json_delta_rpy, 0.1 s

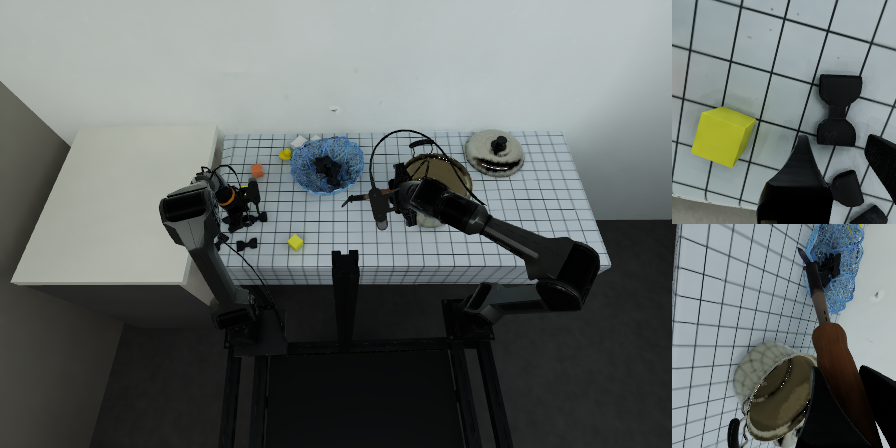R 256 -97 276, 57 16 -81, 78 21 59, 30. L 343 337 28, 6 -20 -98, -97 -23 -2, 50. Camera -197 43 1008, 46 1 -89, -3 -100 -2

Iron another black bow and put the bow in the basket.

{"right": {"grip": 0.00}, "left": {"position": {"x": -0.4, "y": 0.0, "z": -2.1}, "grip": 0.51}}
